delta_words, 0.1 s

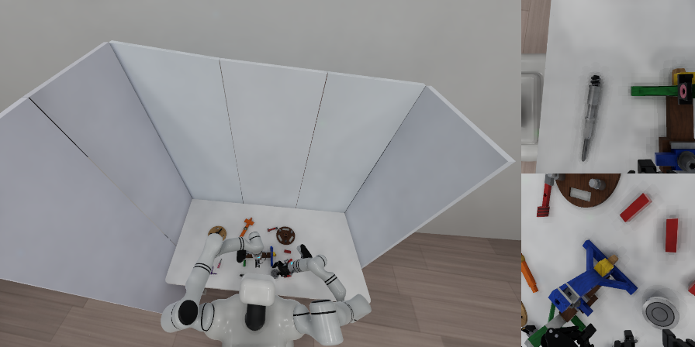R 69 1239 296, -55 83 11, 56 46 -69, 39. L -41 1271 345, 0 100 -2, 0 2 100, 0. Camera 1334, -1 77 63, 100 2 0

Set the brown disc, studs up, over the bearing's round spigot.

R right 16 up 7 away 17 tipaway 4 ccw 2 tipright 4 open 2 L tipaway 0
